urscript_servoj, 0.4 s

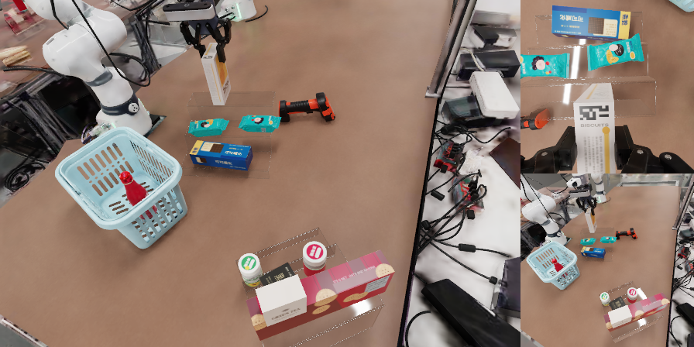R joints -8 -34 22 -147 13 115 82, 361 104 282, 0 0 -100, -97 -25 0, 34. Camera 885 -598 726, -35 57 -75, 91 41 -12
servoj([-0.1448, -0.5962, 0.3893, -2.5623, 0.2249, 2.0026, 1.4281])
rq_move(119)

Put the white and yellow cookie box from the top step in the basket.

servoj([-0.1454, -0.6091, 0.3898, -2.5511, 0.2192, 1.9795, 1.4246])
rq_move(120)
